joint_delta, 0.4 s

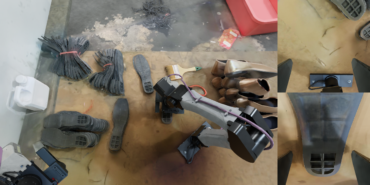R joints 3 81 42 -46 7 46, 205 -212 20, 11 -11 -99, -69 -73 1, 87. L joints 11 86 111 -88 5 9, 276 274 298, 45 0 -89, 1 -100 0, 87. Camera 167 13 821, 25 -21 -95, -64 -77 0

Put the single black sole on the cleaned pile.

R500500499500501500458
